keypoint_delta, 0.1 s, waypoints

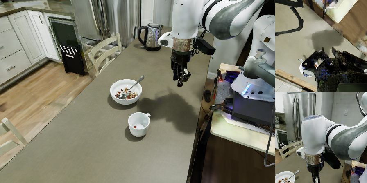R 175 443 561, 8 100 5, 23 3 -97, 39. Camera 620, 0 67 74, 100 0 0

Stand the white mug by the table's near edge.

R462509459502499505501499496
